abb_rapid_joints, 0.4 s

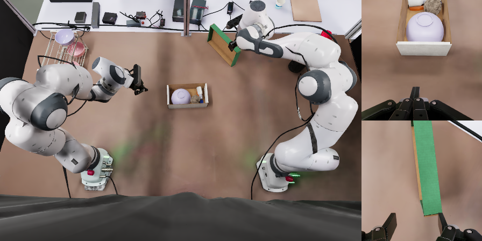R joints -6 33 29 -90 -22 127 -2, 693 -305 207, 16 1 -99, 54 -84 8, 66. L joints -40 2 12 -145 -66 150 115, 423 253 131, 4 -53 -85, -100 -8 0, 0. Camera -147 4 1219, 32 2 -95, 3 -100 -1
T_ROB_R: MoveAbsJ [-5.8,32.6,29.3,-90.3,-22.4,126.7,-1.7], vmax, fine, tool0;
T_ROB_R: g_MoveTo 66.5;
T_ROB_L: MoveAbsJ [-39.8,2.3,11.6,-144.8,-65.6,149.8,115.2], vmax, fine, tool0;
T_ROB_L: g_MoveTo 0.1;

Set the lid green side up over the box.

T_ROB_R: MoveAbsJ [-6.8,39.5,31.2,-79.1,-19.9,120.8,-9.8], vmax, fine, tool0;
T_ROB_R: g_MoveTo 67.1;
T_ROB_L: g_MoveTo 0.0;
